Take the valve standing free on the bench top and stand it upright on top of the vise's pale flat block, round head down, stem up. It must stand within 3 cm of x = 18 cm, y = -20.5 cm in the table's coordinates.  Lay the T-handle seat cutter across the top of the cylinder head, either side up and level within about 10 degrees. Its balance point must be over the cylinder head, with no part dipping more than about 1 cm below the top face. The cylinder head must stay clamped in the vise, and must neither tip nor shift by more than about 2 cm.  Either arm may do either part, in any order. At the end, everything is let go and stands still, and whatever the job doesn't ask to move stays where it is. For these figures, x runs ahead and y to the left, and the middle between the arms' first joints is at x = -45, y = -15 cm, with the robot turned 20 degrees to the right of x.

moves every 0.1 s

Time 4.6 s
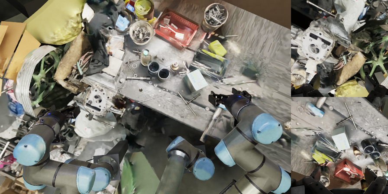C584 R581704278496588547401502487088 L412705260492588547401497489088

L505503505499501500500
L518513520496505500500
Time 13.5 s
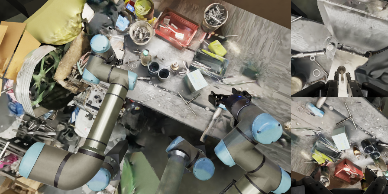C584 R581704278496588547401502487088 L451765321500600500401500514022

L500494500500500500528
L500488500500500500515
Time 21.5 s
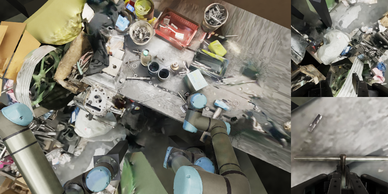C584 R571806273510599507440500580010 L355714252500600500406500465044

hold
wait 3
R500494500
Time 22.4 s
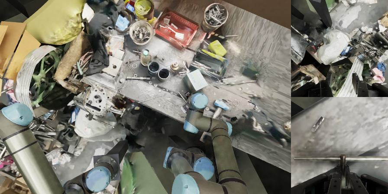C584 R571802273510599507440500580010 L355714252500600500406500465044

R500489501
R500495501
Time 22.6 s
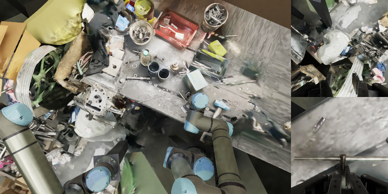C584 R571799273510599507440500580010 L355714252500600500406500465044

hold
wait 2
R499493500
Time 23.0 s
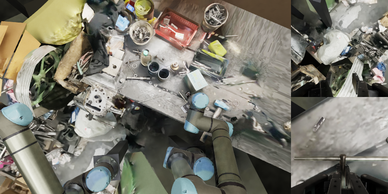C584 R571799273510599507440500580010 L355714252500600500406500465044

R495479496
R490460490500499500490
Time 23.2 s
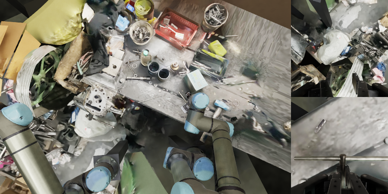C584 R570795272509599507440500580010 L355714252500600500406500465044

R487447484
R485443478
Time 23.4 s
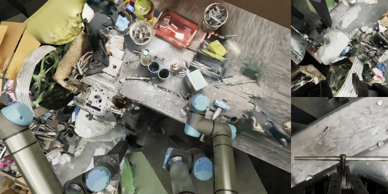C584 R568785269509599507439500579010 L355714252500600500406500465044

R486450476
R490465481
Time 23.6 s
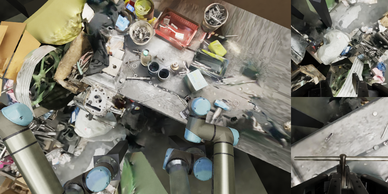C584 R565776264509599507439500579010 L355714252500600500406500465044

R496484491
R499496498
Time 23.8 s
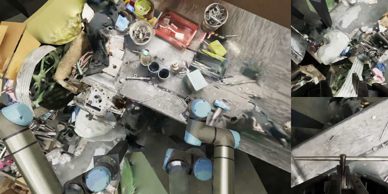C584 R564773263509599507439500579010 L355714252500600500406500465044

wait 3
R499497503500499500490
R493491510500498500490
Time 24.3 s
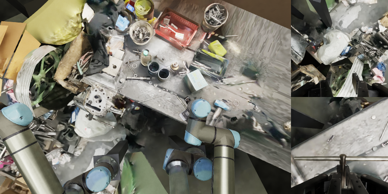C584 R564773263509599507439500579010 L355714252500600500406500465044

R483482519500497500490
R470474528500496500490
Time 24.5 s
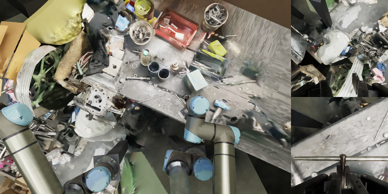C584 R560769268509599508437500578010 L355714252500600500406500465044

R458467536500495500490
R445462541499494500490
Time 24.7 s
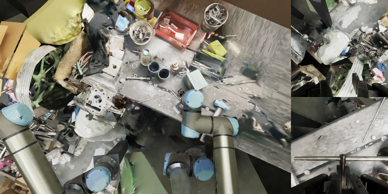C584 R552763275509599508435500576010 L355714252500600500406500465044

R431460543499494501490
R417459540499493501490
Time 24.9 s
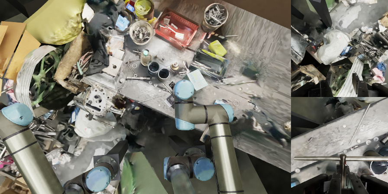C584 R539755283508599508432500573010 L355714252500600500406500465044

R404461535500493500490
R393463526500492500490
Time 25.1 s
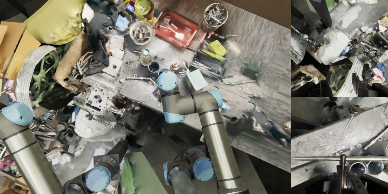C584 R526749288508599508429500570010 L355714252500600500406500465044

R385468516500492500490
R381472503499492500490
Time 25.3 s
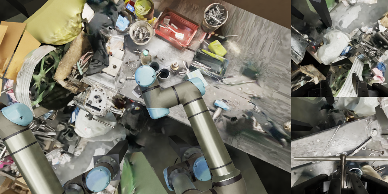C584 R499741291507599509425500566010 L355714252500600500406500465044

R381477491500493499490
R387482480500493499490
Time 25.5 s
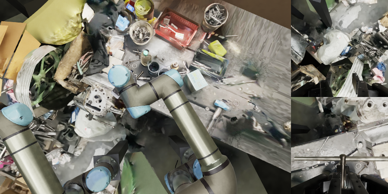C584 R477737289507599509422500562010 L355714252500600500406500465044

R396486472500494500490
R409491467500494500490
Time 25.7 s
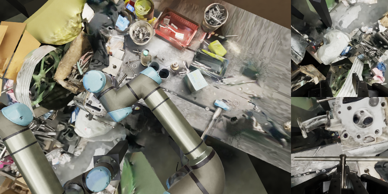C584 R458735284507599509419500559010 L355714252500600500406500465044

R425494467500496500490
R445497472500497499490
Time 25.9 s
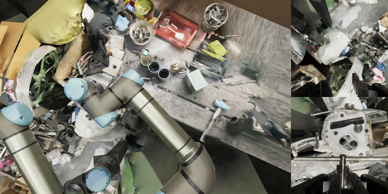C584 R447734279507599510418500557010 L355714252500600500406500465044

R467498482
R486500492
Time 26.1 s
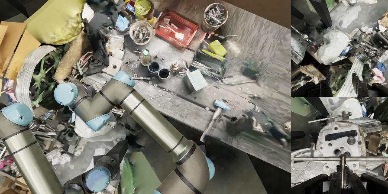C584 R440733275507599510417500556010 L355714252500600500406500465044

R497500498
hold
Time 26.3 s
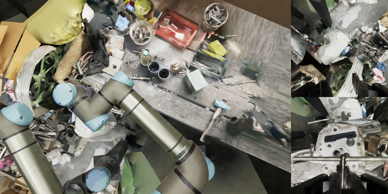C584 R439733274507599510417500556010 L355714252500600500406500465044

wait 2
R501506500
R502511501
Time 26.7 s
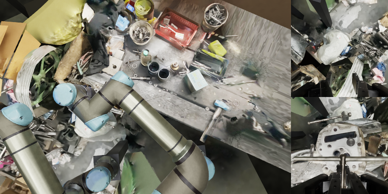C584 R439734274507599510417500556010 L355714252500600500406500465044

R502515501
R502513502
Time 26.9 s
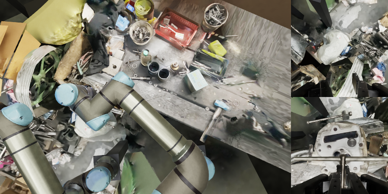C584 R440737275507599510417501556010 L355714252500600500406500465044

R501511501
R501508501
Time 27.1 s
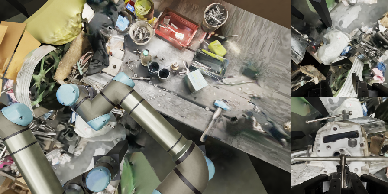C584 R440739275507599510417501556010 L355714252500600500406500465044

R501507501
R501507501
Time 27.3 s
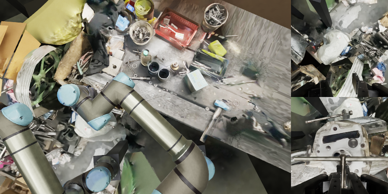C584 R440740275507599510417501556010 L355714252500600500406500465044

R501506501
R501505500
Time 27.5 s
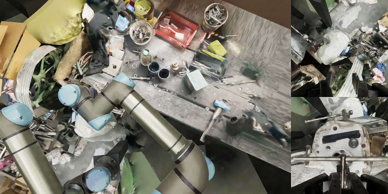C584 R440741275507599510417500556010 L355714252500600500406500465044

R501503500500499500514
R501502500500499500505
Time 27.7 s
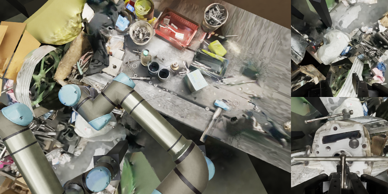C584 R440742275507599510417501556010 L355714252500600500406500465044

R500500501500499500522
R500499501500500500512
